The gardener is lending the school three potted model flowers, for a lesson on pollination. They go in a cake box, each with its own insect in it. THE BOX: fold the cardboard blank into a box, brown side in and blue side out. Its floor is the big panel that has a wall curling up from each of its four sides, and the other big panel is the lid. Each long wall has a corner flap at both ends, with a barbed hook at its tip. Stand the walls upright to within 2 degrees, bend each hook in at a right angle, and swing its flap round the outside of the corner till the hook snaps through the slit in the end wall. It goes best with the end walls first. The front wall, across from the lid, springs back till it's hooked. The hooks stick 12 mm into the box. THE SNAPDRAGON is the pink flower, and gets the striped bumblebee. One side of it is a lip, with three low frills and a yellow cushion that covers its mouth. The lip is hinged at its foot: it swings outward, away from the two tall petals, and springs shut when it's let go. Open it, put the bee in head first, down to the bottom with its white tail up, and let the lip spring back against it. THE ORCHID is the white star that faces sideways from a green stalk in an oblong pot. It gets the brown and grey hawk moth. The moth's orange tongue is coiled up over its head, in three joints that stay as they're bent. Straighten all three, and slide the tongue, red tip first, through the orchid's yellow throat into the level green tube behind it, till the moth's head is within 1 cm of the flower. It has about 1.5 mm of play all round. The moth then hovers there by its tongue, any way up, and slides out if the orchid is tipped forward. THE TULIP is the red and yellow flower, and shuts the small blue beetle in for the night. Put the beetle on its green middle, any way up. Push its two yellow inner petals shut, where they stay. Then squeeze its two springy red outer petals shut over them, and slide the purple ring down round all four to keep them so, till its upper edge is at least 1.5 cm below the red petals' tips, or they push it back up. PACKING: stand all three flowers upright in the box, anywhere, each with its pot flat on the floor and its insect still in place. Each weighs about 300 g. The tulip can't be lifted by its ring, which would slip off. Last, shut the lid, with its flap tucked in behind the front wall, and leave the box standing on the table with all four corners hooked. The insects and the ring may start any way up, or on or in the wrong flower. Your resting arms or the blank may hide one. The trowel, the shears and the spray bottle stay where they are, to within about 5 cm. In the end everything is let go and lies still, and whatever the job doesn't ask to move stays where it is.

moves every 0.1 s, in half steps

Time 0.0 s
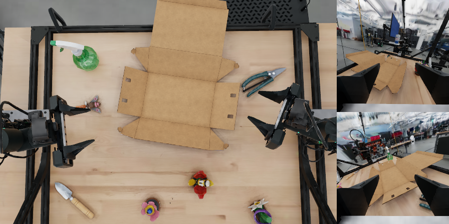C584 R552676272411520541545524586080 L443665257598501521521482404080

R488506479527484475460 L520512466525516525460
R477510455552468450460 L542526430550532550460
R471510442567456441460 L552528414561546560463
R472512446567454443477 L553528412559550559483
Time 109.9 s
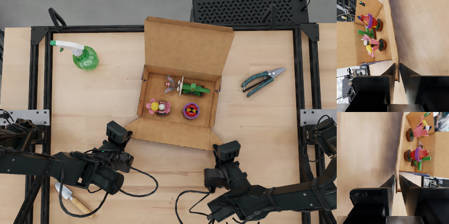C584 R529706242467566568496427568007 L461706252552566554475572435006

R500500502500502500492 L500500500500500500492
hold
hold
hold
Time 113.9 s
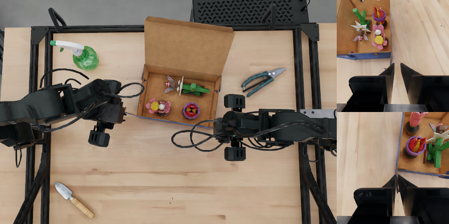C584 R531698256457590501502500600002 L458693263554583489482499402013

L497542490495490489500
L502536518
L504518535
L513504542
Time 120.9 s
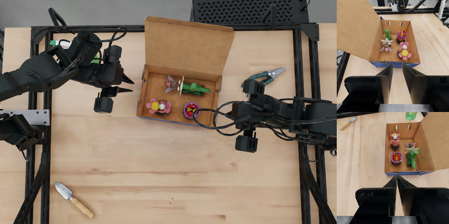C584 R534680266440579509517502599000 L466682289574566486487494401020

R534414536503500512500 L517416613491498453500
R536442540503500510500 L517416611497500453500
R532462536503500508500 L515416611501502456500
R518484520 L514420604505504460500
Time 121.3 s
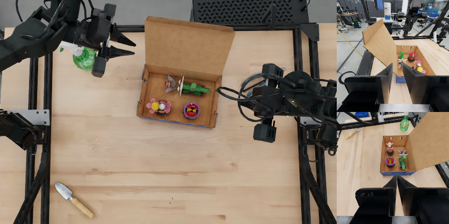C584 R541669273435575511517501599000 L470666312591538485486496401020

R507494505 L512426600506504462500
L511440578507504471500
L507454559507504479500
L504478531503502490500
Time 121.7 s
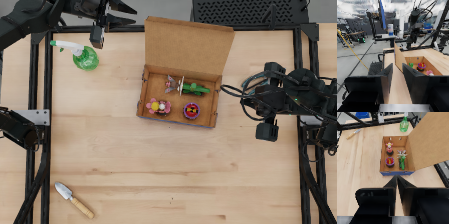C584 R541668273434575510516501599000 L473654327597521485483504401020

L501494512
hold
hold
L498502502
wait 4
L516504498
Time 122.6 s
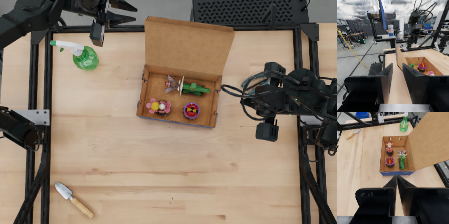C584 R541668273434575510517501599000 L473655327597520485484504401020

L535506496498498500500
L545506493
L545508493
L537506494
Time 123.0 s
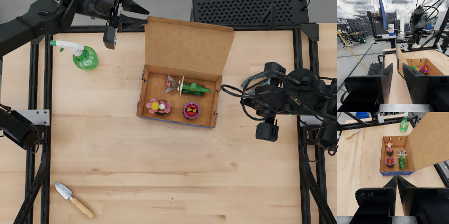C584 R541668273434575510517501599000 L481656326597521485484503401020

L529504497
L516502498
L506500501
hold
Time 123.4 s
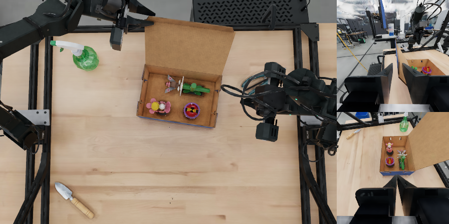C584 R541668273434575510517501599000 L484657326597521485484503401020

hold
hold
hold
hold
L502500498500500500480
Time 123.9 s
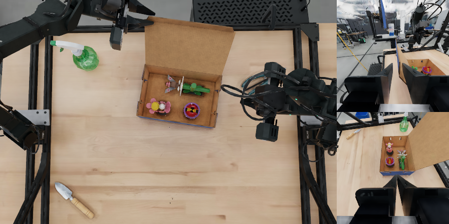C584 R541668273434575510517501599000 L484657326597521485484503401014

L500498500500500500480
L500500500500500500491
hold
hold
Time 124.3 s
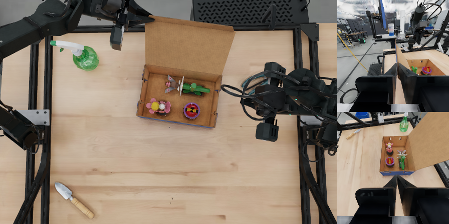C584 R541668273434575510517501599000 L484657326597521485484503401002

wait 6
L497496488521500496498
L495490477541500493498
L495488471553500492498
L496490467551500492498
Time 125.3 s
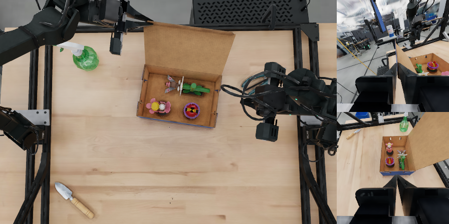C584 R541668273434575510517501599000 L483655321598520491485530406002

L496492467552498490498
L496494469554498490498
L496496469553498492498
L496498469551500494498
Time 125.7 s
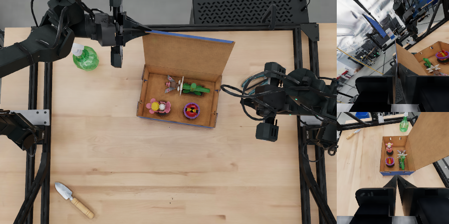C584 R541668273434575510517501599000 L483653315599516498488563423003

L496500469551500492498
L496500467551500492498
L496502467551498492498
L496504467551498492498
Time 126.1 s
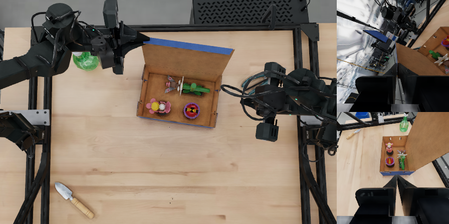C584 R541668273434575510517501599000 L482652309599510503493587452003

L496504469553498492498
L496508469551500492498
L495506471551500492498
L496508469551500492498
